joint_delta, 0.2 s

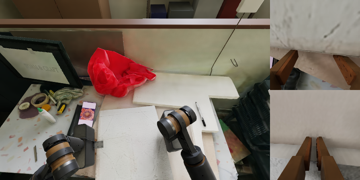R joints 142 -126 61 86 -20 -118 -67, 464 -123 38, 9 5 -99, -99 -13 -10, 6. L joints -117 -98 155 -129 17 126 28, 419 196 42, 20 -5 -98, -97 -15 -19, 48. Base. Camera 271 -1 647, 61 3 -79, 1 -100 -3

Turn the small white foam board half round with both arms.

R510494500508499481500498 L495475494491519528526501
